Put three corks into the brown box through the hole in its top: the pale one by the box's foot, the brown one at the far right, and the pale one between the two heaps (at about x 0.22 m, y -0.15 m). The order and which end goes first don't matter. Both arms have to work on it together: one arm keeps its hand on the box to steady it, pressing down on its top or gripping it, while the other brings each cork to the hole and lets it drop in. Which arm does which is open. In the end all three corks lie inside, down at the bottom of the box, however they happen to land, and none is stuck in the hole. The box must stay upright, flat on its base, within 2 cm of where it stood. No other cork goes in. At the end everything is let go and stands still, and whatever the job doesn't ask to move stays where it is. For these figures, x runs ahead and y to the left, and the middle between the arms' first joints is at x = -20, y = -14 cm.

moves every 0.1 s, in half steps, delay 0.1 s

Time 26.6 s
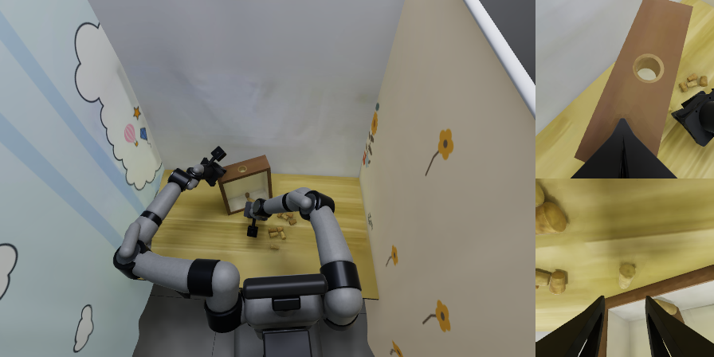C558 R489803397506594533402499520037e535691346 L456748417555569547563502422000e409694311

L502518487
L502518487
L500518487
L500518487
L502518487
L503518488
R501506503503504499500 L502518487
R499512506505506498500 L500518487
R498524513506508496500 L500518487
R497534516508508497500 L502518487
R500542518507508499500e502552510 L502518487
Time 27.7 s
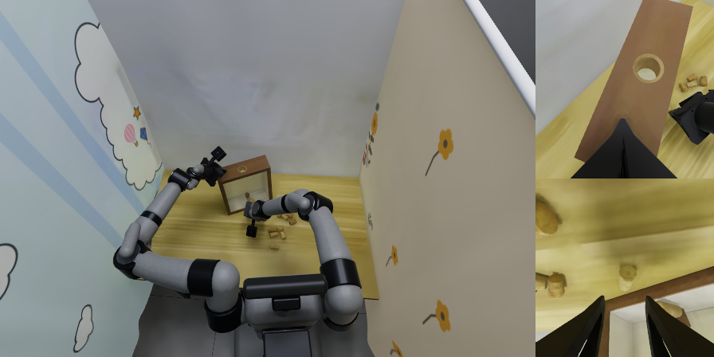C558 R489807399509592537403499526037e534695347 L456748417555570547563502422000e409694311

R501544516505506498500e506554510 L502518487
R501534512 L502518487
R503524512 L502518487
R498512508 L502518487
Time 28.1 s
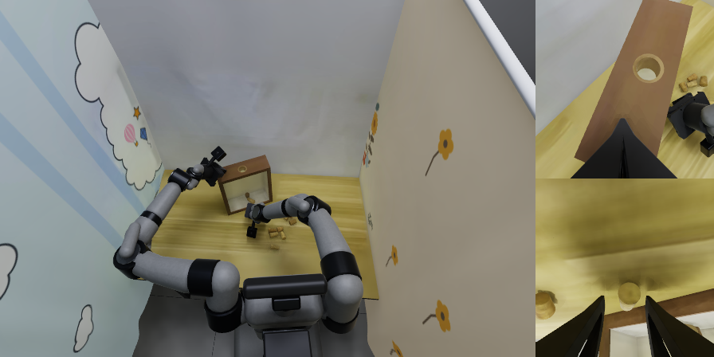C558 R490814402512591539404500529037e534703348 L456748417555570547563502422000e409694311

R496506503 L502518487
R495502502499498502495 L502518487
R496500503500498500495e512510503 L502518487
R497502501500498500490e512510503 L502518487
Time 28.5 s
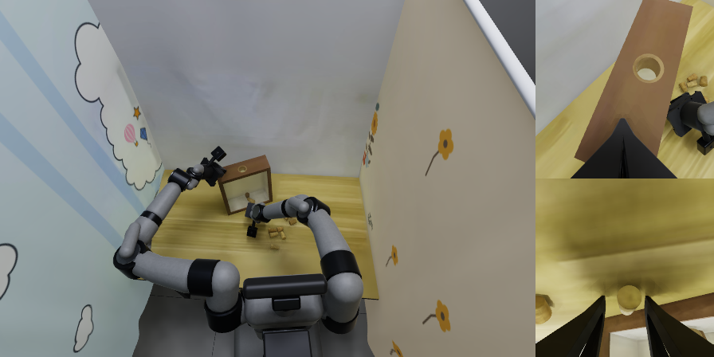C558 R489815403511591540404500528032e535704348 L456748417555570547563502422000e409694311

R501504498497502501490 L500518487
R503504499500500500490 L500518487
R497500501500500500490 L502518487
R497498501500500500490 L503518488
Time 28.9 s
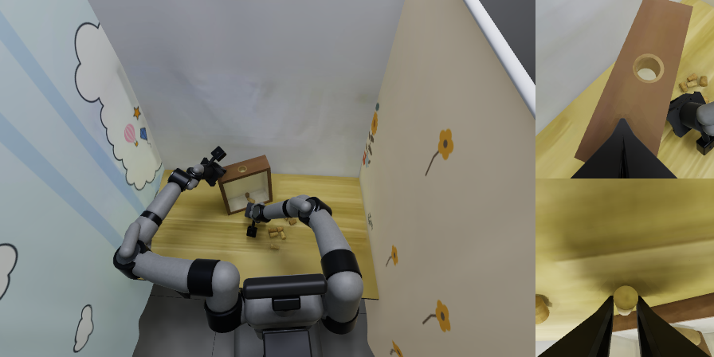C558 R490815403512591539404500528018e536705349 L456748417555570547563502422000e409694311

R497498501500500500491 L502518487
R500500500500500500495 L500518487
R498500499499500502495 L500518487
R496500498499500502495 L502518487
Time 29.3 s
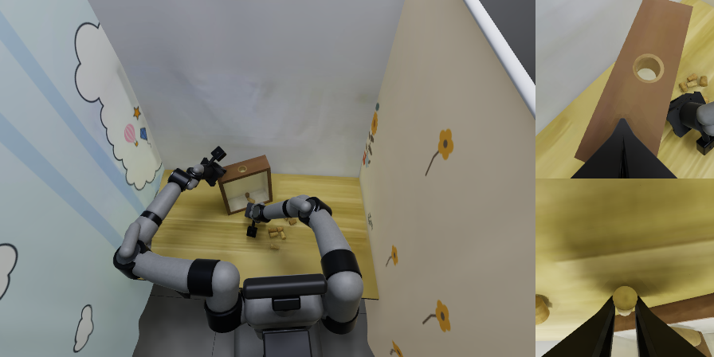C558 R489815403511591539404500528018e536705349 L456748417555570547563502422000e409694311

R500500500500500500505 L503518488
L502518487
L500518487
R500490496 L502518487
R497480492 L502518487
R496454485495506502500 L502518487
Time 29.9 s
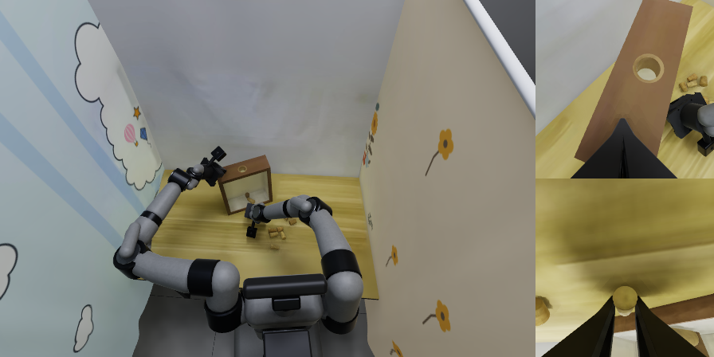C558 R489815400511592538404500527018e537702349 L456748417555570547563502422000e409694311

R499428484492514503500 L502518487
R503400484483526507500 L502518487
R509390478474536512500 L500518487
R513382477468544516500 L500518487
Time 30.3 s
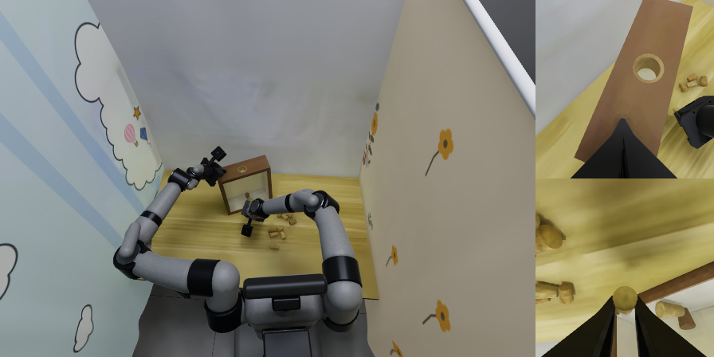C558 R487797394509597523409499542018e542692348 L456748417555570547563502422000e409694311

R517384473464546518500 L502518487
R511388481466546524500 L503518488
R507392490466546528500 L502518487
R498402508469546532500 L500518487
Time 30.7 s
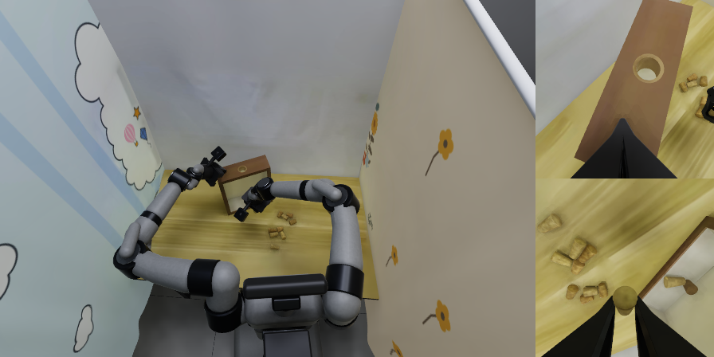C558 R487775389494600495428499570018e553681345 L456748417555570547563502422000e409694311

R493410523470544534500 L500518487
R488418534470542539500 L502518487
R489426541472544540500 L504518487
R491434542476544542500e532508498 L502518487
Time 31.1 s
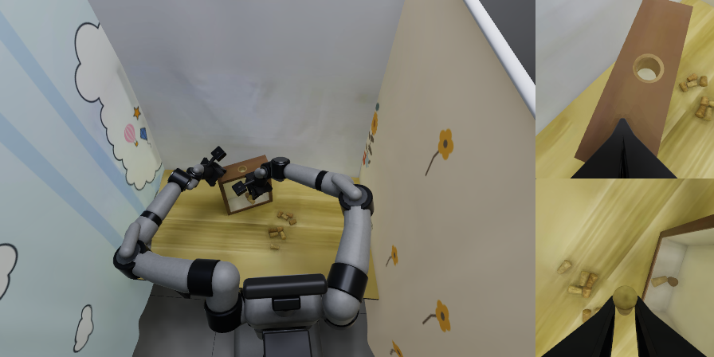C558 R483756395463591482452498588018e562680344 L456748417555570547563502422000e409694311

R486432542478542545500 L502518487
R479440557484542548500 L502518487
R478452565485542549500 L502518487
R476480568488540548500 L502518487
